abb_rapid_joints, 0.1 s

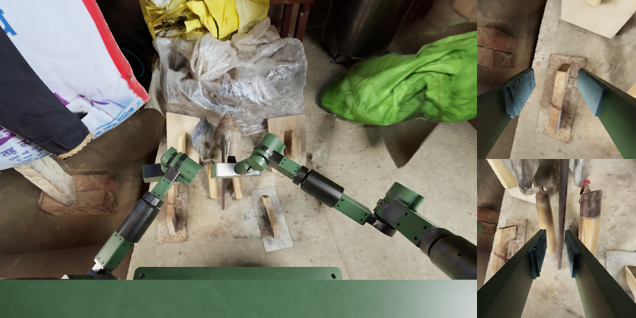R joints 142 -92 -152 -67 35 66 49, 600 48 143, 41 35 -85, 21 -94 -28, 24. L joints -99 -101 124 -93 29 100 -42, 582 263 137, 30 29 -91, 28 -94 -21, 55. Torso joints 141. Base. Camera 142 -1 875, 58 0 -81, 0 -100 0
T_ROB_R: MoveAbsJ [142.4,-91.5,-151.8,-67.5,35.0,66.2,48.8], vmax, fine, tool0;
T_ROB_R: g_MoveTo 24.0;
T_ROB_L: MoveAbsJ [-99.2,-101.5,123.9,-92.6,28.9,100.3,-42.4], vmax, fine, tool0;
T_ROB_L: g_MoveTo 54.8;
Set_torso [140.6];
Set_base [0.0,0.0,0.0];

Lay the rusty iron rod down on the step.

T_ROB_R: g_MoveTo 23.8;
T_ROB_L: g_MoveTo 53.7;
Set_base [9.8,2.5,-0.2];
